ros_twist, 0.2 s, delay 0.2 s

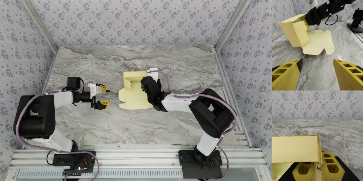R 402 -74 110, 91 3 -41, 3 -100 -1, 5. L 293 153 96, 17 -94 -31, -99 -17 -2, 69. Camera -112 -3 855, 50 1 -86, 0 -100 -1

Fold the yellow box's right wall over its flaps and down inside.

right_twist: {linear: {x: 0.000, y: 0.000, z: 0.000}, angular: {x: 0.00, y: 0.00, z: 0.00}}
right_gripper: {position: 0.000}
left_twist: {linear: {x: 0.013, y: -0.035, z: -0.103}, angular: {x: -0.06, y: 0.11, z: -0.31}}
left_gripper: {position: 0.069}
